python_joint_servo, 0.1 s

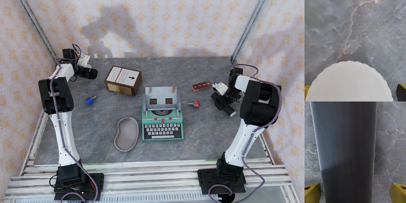R joints -16 113 73 -40 2 -46, 377 -417 24, 16 -8 -98, 49 -86 15, 65. L joints 13 144 118 -28 19 24, 616 352 42, 60 -23 -77, -35 -94 1, 75. Camera -161 14 866, 56 -3 -83, -4 -100 1
right.servo_j([-0.286, 1.969, 1.276, -0.690, 0.030, -0.804])
right.gripper.move(0.065)
left.servo_j([0.219, 2.513, 2.060, -0.487, 0.337, 0.414])
left.gripper.move(0.075)

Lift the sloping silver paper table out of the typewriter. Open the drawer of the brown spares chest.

right.servo_j([-0.279, 1.940, 1.294, -0.746, 0.024, -0.814])
right.gripper.move(0.066)
left.servo_j([0.223, 2.479, 2.054, -0.502, 0.341, 0.416])
left.gripper.move(0.076)
